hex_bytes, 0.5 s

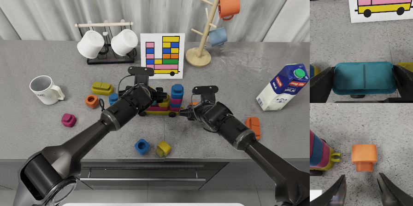R 168 622 373, 0 82 57, 100 0 0, 44. L -29 580 421, 3 77 64, 100 -1 -4, 70. Camera 697, 1 84 55, 100 -1 0

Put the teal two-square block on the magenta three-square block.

8008008008008008008B27B982886381D7D0804B3F
